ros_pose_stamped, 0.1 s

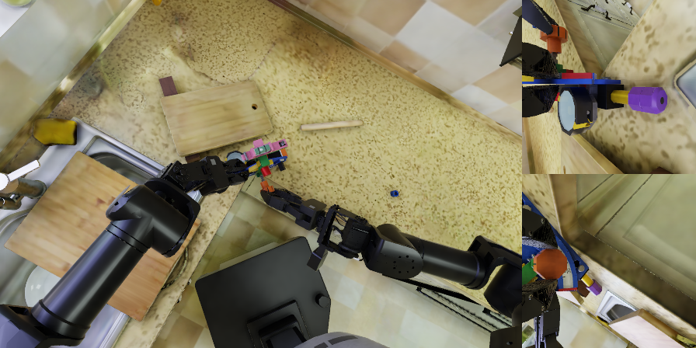R 408 -71 68, 69 51 -51, -1 71 71, 38. L 484 -31 83, 1 -70 -71, 100 2 0, 6. Camera 363 79 799, 13 -20 -97, -36 -92 14
right_pose: {position: {x: 0.4077, y: -0.0714, z: 0.0680}, orientation: {x: 0.140, y: 0.856, z: 0.356, w: 0.347}}
right_gripper: {position: 0.0376}
left_pose: {position: {x: 0.4836, y: -0.0315, z: 0.0833}, orientation: {x: 0.647, y: 0.661, z: -0.268, w: 0.271}}
left_gripper: {position: 0.0061}

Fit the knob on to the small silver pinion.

right_pose: {position: {x: 0.4118, y: -0.0715, z: 0.0689}, orientation: {x: 0.140, y: 0.856, z: 0.356, w: 0.348}}
right_gripper: {position: 0.0000}
left_pose: {position: {x: 0.4833, y: -0.0303, z: 0.0806}, orientation: {x: 0.647, y: 0.662, z: -0.265, w: 0.269}}
left_gripper: {position: 0.0000}
